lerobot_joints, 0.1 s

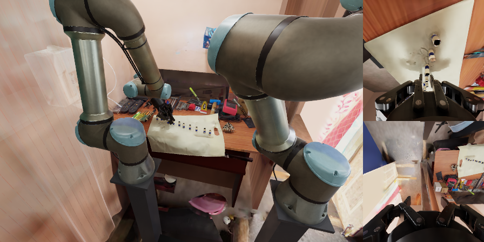R joints 45 -126 110 -95 -71 -40, 374 -376 432, 46 0 -89, 2 100 1, 88. L joints 86 -78 138 -147 -125 96, 368 263 35, -8 -57 -82, 99 -14 0, 24. Camera -434 2 600, 80 20 -56, 24 -97 -1
{"right_j1.pos": 45.0, "right_j2.pos": -125.9, "right_j3.pos": 109.8, "right_j4.pos": -94.6, "right_j5.pos": -71.3, "right_j6.pos": -39.8, "right_grip.pos": 100, "left_j1.pos": 86.1, "left_j2.pos": -77.9, "left_j3.pos": 137.9, "left_j4.pos": -147.2, "left_j5.pos": -125.4, "left_j6.pos": 95.7, "left_grip.pos": 27}

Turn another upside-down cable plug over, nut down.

{"right_j1.pos": 45.0, "right_j2.pos": -125.9, "right_j3.pos": 109.8, "right_j4.pos": -94.6, "right_j5.pos": -71.3, "right_j6.pos": -39.8, "right_grip.pos": 100, "left_j1.pos": 86.1, "left_j2.pos": -80.9, "left_j3.pos": 137.1, "left_j4.pos": -143.5, "left_j5.pos": -125.4, "left_j6.pos": 95.8, "left_grip.pos": 27}
